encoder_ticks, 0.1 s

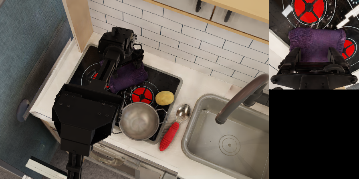R joints 12 30 0 -1 58 -40, 381 75 30, 2 1 -100, -79 62 -1, 55. Camera 29 -121 847, 35 17 -92, 43 -90 0
2180,2392,2044,2037,2711,1592,55

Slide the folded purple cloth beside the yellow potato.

2131,2398,2043,2038,2711,1518,56
